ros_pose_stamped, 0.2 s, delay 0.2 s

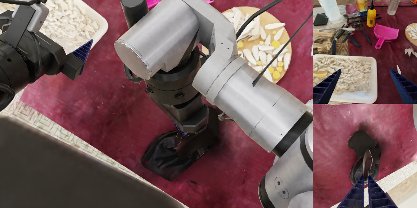R 267 -58 63, -18 -29 -94, -36 -87 34, 9. L 342 217 108, 81 -13 -58, -17 -99 -1, 103. Camera 151 -57 876, 17 8 -98, 43 -90 0
right_pose: {position: {x: 0.2672, y: -0.0580, z: 0.0626}, orientation: {x: 0.965, y: -0.196, z: -0.062, w: 0.164}}
right_gripper: {position: 0.0094}
left_pose: {position: {x: 0.3422, y: 0.2171, z: 0.1079}, orientation: {x: 0.885, y: -0.078, z: 0.458, w: 0.035}}
left_gripper: {position: 0.1034}

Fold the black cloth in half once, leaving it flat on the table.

right_pose: {position: {x: 0.2714, y: -0.0506, z: 0.0539}, orientation: {x: 0.964, y: -0.186, z: -0.060, w: 0.181}}
right_gripper: {position: 0.0000}
